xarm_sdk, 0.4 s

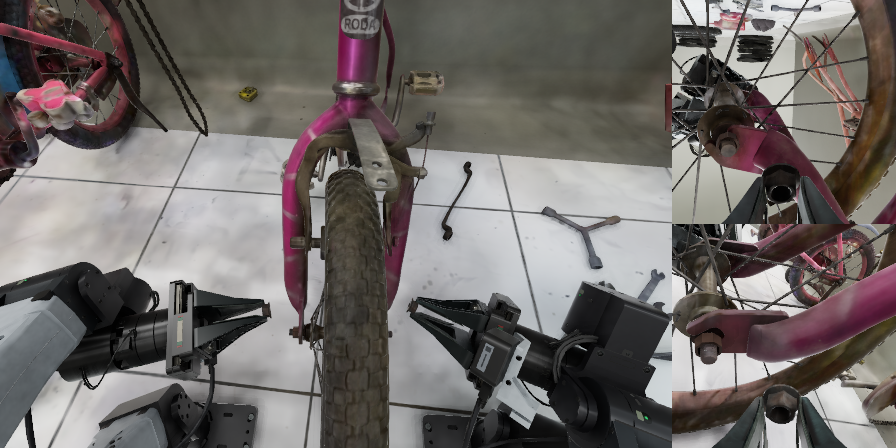R 151 -105 190, 38 92 -8, 77 -27 57, 18. L 138 107 199, 29 -95 -14, 95 30 -3, 18. Camera 57 -5 564, 50 4 -86, 4 -100 -2
right.set_servo_cartesian([150.8, -104.9, 190.2, 98.1, -54.6, 150.7])
right.set_gripper_position(157)
left.set_servo_cartesian([138.0, 107.3, 198.8, -166.8, 81.9, 120.5])
left.set_gripper_position(155)

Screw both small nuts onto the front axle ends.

right.set_servo_cartesian([147.7, -101.9, 193.5, 96.3, -56.3, 154.0])
right.set_gripper_position(103)
left.set_servo_cartesian([144.3, 109.9, 203.5, -145.5, 83.4, 143.6])
left.set_gripper_position(100)
